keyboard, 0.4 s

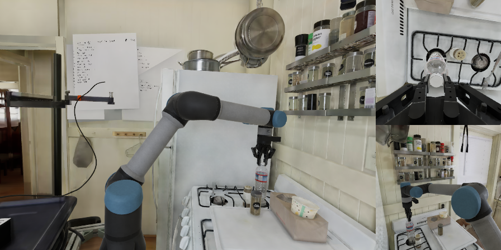R 425 264 993, -1 100 0, -99 -1 -12, 25. Camera 495, 0 8 100, 100 -5 0

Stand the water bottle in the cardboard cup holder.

> r22 x25
